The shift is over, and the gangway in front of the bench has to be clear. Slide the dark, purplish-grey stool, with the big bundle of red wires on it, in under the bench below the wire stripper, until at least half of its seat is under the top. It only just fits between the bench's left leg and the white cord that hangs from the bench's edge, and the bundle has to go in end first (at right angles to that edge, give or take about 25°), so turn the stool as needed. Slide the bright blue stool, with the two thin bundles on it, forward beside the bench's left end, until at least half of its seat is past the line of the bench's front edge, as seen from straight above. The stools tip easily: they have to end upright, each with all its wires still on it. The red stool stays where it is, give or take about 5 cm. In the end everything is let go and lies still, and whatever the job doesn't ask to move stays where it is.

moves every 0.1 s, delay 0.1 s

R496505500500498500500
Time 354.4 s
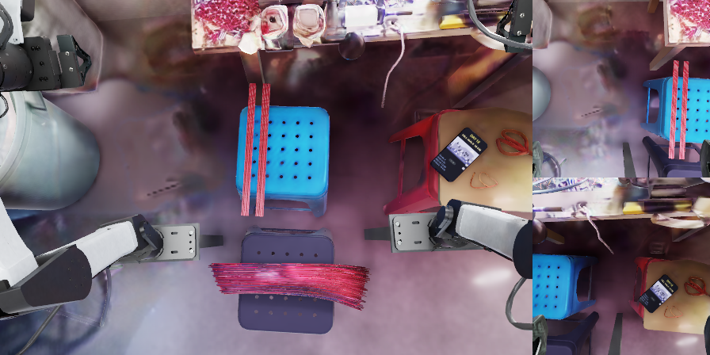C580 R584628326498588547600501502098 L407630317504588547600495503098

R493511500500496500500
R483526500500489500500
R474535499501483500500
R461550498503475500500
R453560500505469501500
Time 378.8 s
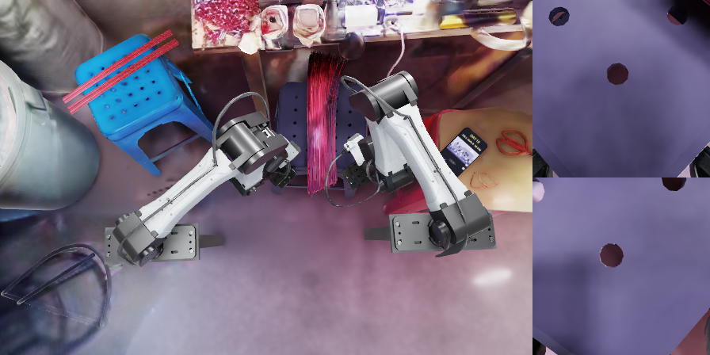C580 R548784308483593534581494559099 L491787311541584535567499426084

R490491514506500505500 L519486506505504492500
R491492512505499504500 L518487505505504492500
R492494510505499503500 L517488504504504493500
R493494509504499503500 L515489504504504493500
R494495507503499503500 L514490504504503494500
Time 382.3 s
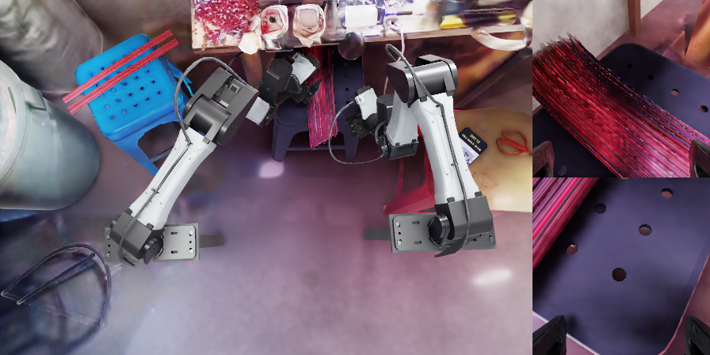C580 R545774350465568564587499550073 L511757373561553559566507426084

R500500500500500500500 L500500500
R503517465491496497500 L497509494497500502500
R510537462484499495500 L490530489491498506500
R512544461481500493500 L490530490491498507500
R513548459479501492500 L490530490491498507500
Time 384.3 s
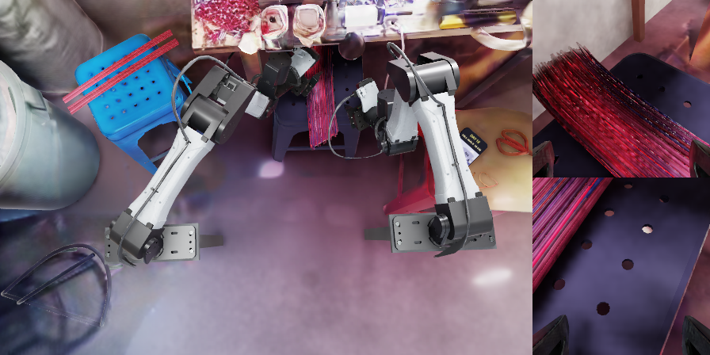C580 R545772353465566567588498548071 L511755376561552560566508426084

R500499501 L498502499
R500499501 L499500500
R499498501
R499498501 L500498501
R499498502 L500498501
R502494497498501500500 L494499494498499501500
R504490491496501499500 L488501487496499502500
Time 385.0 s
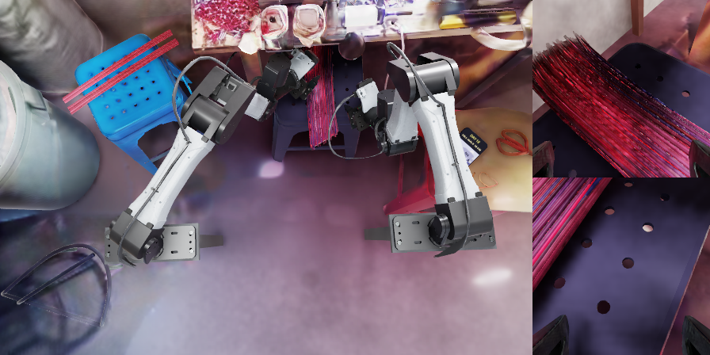C580 R545773353466566567588498548071 L510758374560554559566507426084

R510480479491503497511 L472502469490499506506
R516468472488506495511 L463491461488499507506
R519462472487508494515 L458477460488499507508
R522465472486509493509 L457471465489499507505
R522476471486509493511 L461474467489500506506
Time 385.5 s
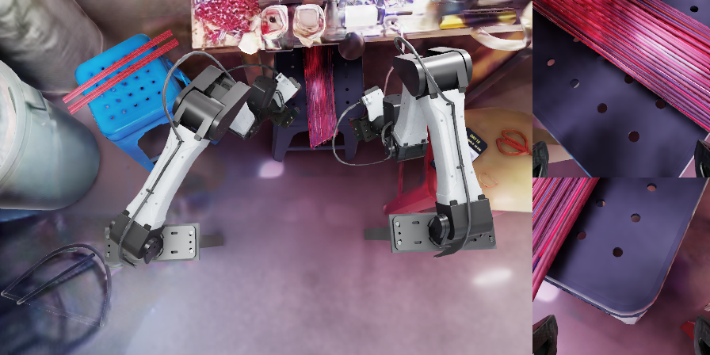C580 R550765340471577557589501545088 L493766352550573546567501426092

R523485467484509493507 L463481465488501506500
R519493474487507494506 L475486473490502505500
R515496481490506495500 L484488482492502503500
R510497492494504496500 L495487496497502500500
R506496497497503497500 L501486502
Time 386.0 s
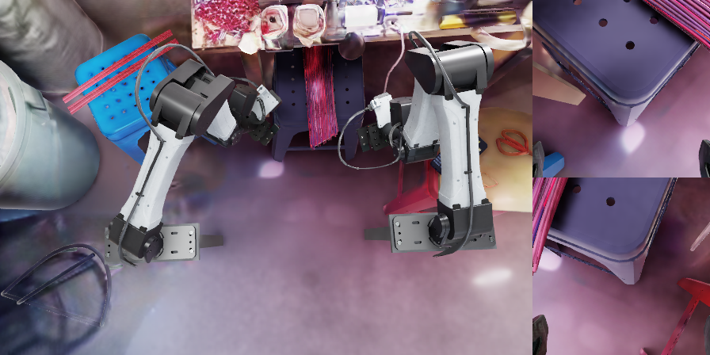C580 R555760329479586546592502538098 L478764338542584535568497427097

R504495502499502498500 L504486506
R503494503 L505486508
R503494503 L505485508
R503494503 L505485508
R502495504 L504487508
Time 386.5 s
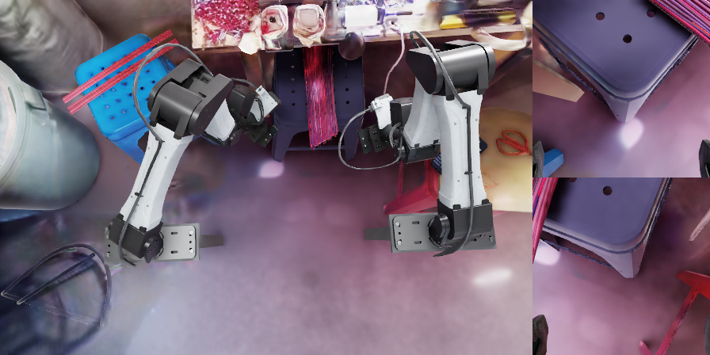C580 R556760328481588544593501538098 L478763338542584534567496426097

R502497502 L503492505
hold
L500502498
hold
hold
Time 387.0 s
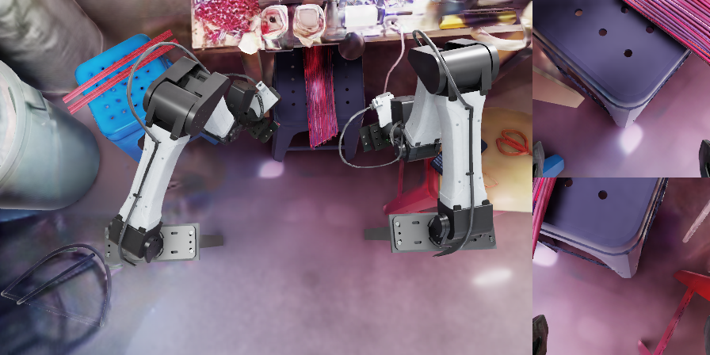C580 R557759329482588545593500537098 L479760339544583534567495426097

hold
hold
hold
hold
hold
